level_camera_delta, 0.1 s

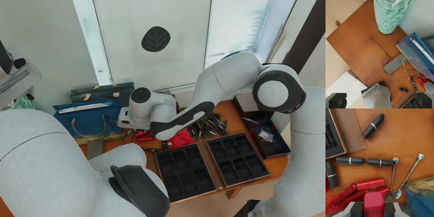R -104 822 570, -10 98 16, -99 -10 3, 21. L -414 458 395, 0 100 0, 48 0 88, 78. Camera 965, 0 76 65, 100 0 0

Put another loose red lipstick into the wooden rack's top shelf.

R560449526476485496495 L500500500500500500500
